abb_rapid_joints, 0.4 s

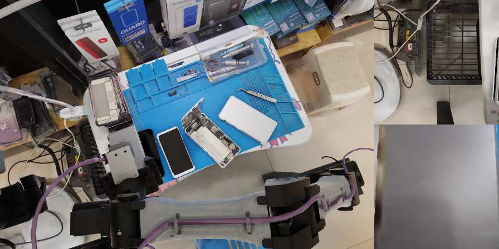R joints 77 135 117 -62 32 72, 194 152 102, 54 2 -84, 5 -100 1, 76. L joints 11 60 66 -76 3 10, 208 341 235, 35 1 -94, 0 -100 -1, 77. Camera 156 23 745, 15 -5 -99, -30 -95 0
T_ROB_R: MoveAbsJ [77.3,135.2,116.9,-62.5,31.5,71.5], vmax, fine, tool0;
T_ROB_R: g_MoveTo 75.6;
T_ROB_L: MoveAbsJ [10.7,60.2,65.9,-75.6,3.0,10.0], vmax, fine, tool0;
T_ROB_L: g_MoveTo 76.8;

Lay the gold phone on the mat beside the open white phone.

T_ROB_R: MoveAbsJ [78.4,146.6,127.6,-63.0,33.4,73.0], vmax, fine, tool0;
T_ROB_R: g_MoveTo 60.9;
T_ROB_L: MoveAbsJ [11.5,59.8,66.4,-75.8,4.4,10.9], vmax, fine, tool0;
T_ROB_L: g_MoveTo 76.0;
